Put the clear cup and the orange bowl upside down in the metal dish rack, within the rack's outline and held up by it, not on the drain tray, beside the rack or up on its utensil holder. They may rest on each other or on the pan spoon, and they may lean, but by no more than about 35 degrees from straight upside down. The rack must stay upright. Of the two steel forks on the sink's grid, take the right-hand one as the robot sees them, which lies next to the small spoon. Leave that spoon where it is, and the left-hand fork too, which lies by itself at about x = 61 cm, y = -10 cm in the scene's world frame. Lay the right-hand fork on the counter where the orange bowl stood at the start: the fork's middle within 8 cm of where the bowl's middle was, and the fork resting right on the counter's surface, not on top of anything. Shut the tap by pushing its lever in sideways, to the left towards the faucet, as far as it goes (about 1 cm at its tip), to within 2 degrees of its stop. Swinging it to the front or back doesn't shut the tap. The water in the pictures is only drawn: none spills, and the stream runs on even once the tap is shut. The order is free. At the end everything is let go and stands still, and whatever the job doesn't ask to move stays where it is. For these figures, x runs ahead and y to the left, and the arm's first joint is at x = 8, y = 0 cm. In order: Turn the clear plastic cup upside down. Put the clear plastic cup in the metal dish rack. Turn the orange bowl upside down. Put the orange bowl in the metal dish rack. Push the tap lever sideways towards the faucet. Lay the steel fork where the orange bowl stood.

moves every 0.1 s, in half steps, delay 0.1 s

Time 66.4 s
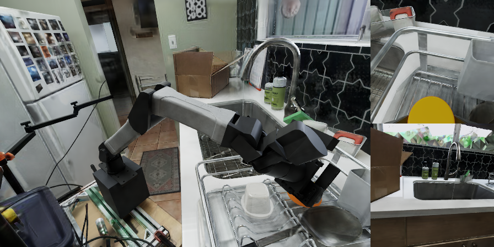C526 R560597335577557529534502406076

R504494497
R504494497
R504494497
R504462497
R504432497
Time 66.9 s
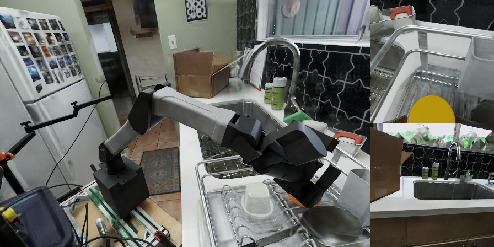C526 R559597336575559529534504406075

R500390490498504486500
R497364482496508476500
R480350487502514471500
R468330489505520465500
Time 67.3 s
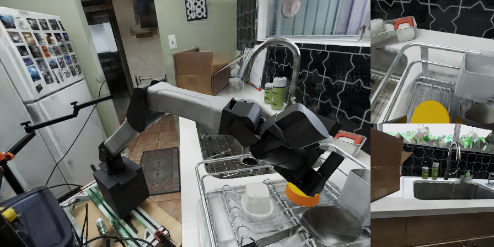C526 R559580334582552525529500404075

R481352519505518467500
R496388553506514475500
R507436570508510485500
R518482588507506495500
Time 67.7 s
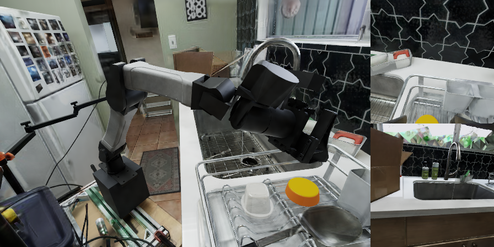C526 R558562336591537519522495403075

R525502593504504499500
R526500591500506498500
R517486558497506496500
R513474555497508492500
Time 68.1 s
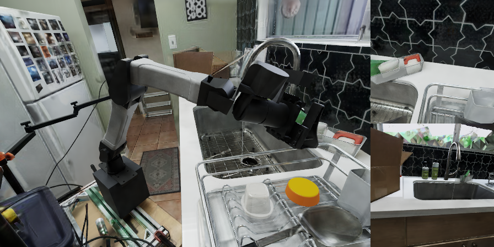C526 R564567352590539521523498403075

R513468559496508488500
R513472573496508488500
R508476564499504492500
R507480568499504494500
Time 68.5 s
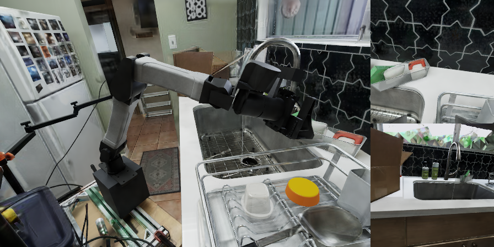C526 R567566362592535519522496403075

R504478566499506492500
R505474574498508488500
R501472561498506490500
R498472565500506490500
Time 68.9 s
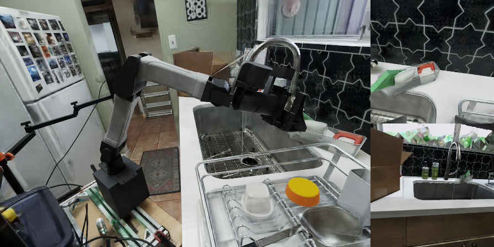C526 R569567373593533519521495402075

R496472565502506488500
R496474578502508488500
R493474562503506491500
R490474566503506491500
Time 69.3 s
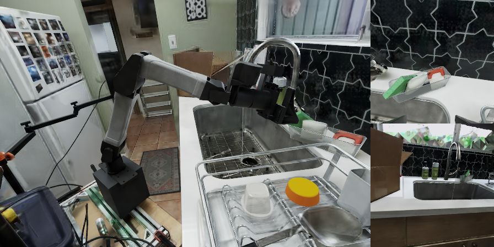C526 R569567385594529518520495402075

R488472565504506487500
R487470575506508485500
R487472559504504489500
R494476564504504489500
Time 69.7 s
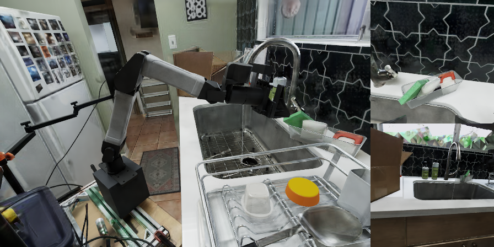C526 R569567396595524518520496402075

R500474563506506485500
R504476574507506483500
R513492585508504487500
R525508583506504487500
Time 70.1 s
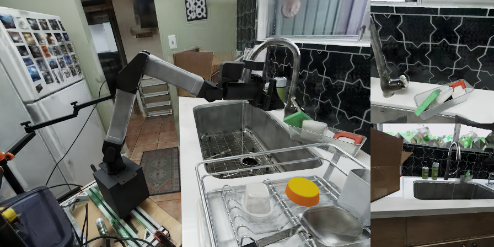C526 R570562408597514518519497402075

R540522575506504489500
R555540564505504491500
R557536556504504489500
R554524548504504487500
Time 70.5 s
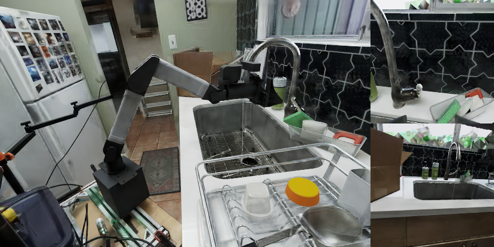C526 R577566420598507519519498402075

R545514542504504487500
R529504530503504491500
R524506527503502493500
R524506525503502493500
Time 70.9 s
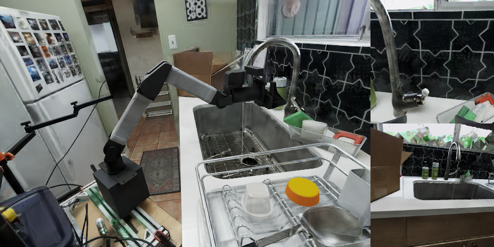C526 R582568424598502518518499402075

R524512527503502493500
R518518527501500496500
R516518528501500496500
R516514526
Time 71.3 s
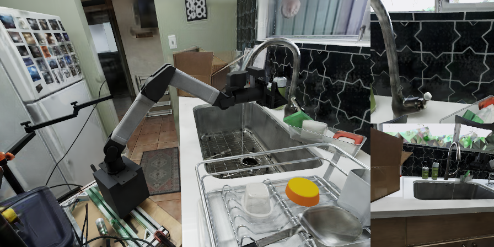C526 R584570427598500518518499402075

R516510524501500494500
R516510524501500494500
R514510522
R509510519
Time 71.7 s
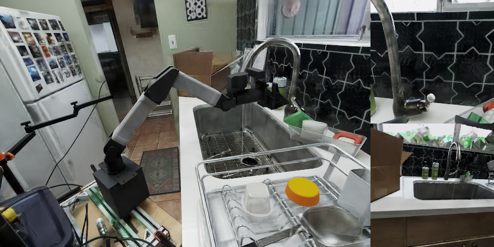C526 R586571429598498518518499402075

R506506515
R506504513
R506504511
R506504513
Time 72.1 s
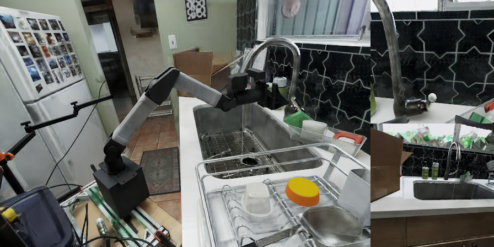C526 R587571429598497518518499402075

R504508512
R501506508
R500504502
hold
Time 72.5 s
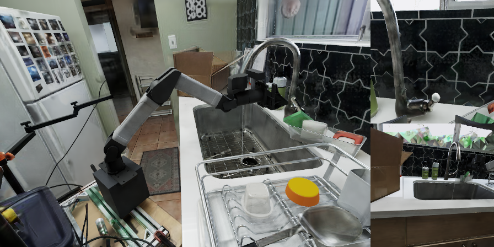C526 R587572431598497518518499402075

R502498498
hold
hold
hold
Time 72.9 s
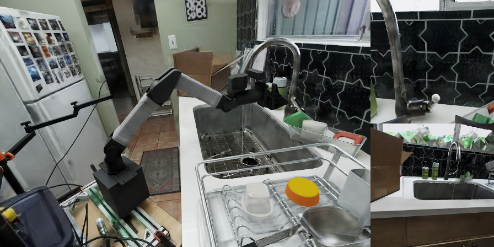C526 R587571431598497518518499402075

hold
R514504502
R528506508500500498500
R536510511
R536518511
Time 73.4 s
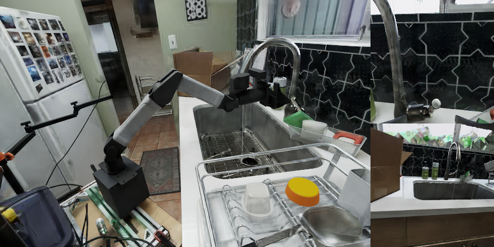C526 R591571432598494518518499402075

R532518511500500500500
R530512511
R528510512
R528508512
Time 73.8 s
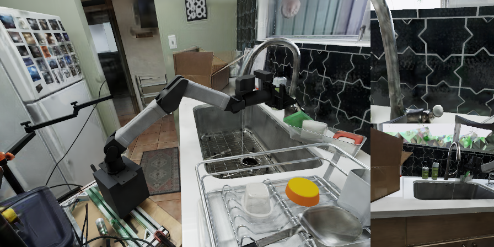C526 R598573433598494518518499402075

R524508512500500498500
R523508515
R515512520
R510514525
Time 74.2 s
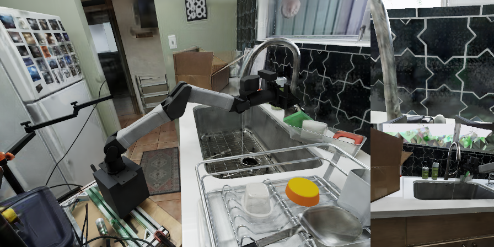C526 R601574434598492517517500402075

R501510530
R495506531
R492504530
R495504519
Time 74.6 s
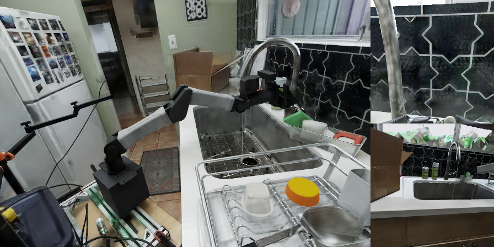C526 R601574439598492517518500402075

R495506517
R493508521
R492508528
R491508532
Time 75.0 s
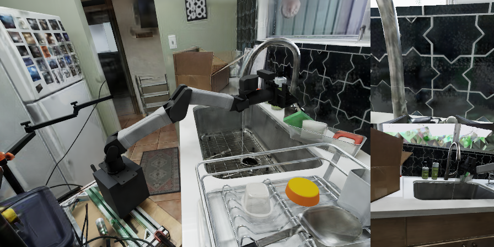C526 R601574439598492516516500401075

R492508528
R494508523
R495510519
R495510517
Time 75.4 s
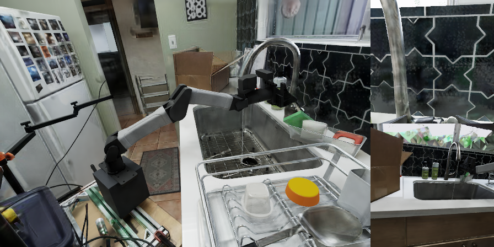C526 R601574440598492515515500401075

R495510517
R495510517
R497510517
R496510513
R496508513
R496508513
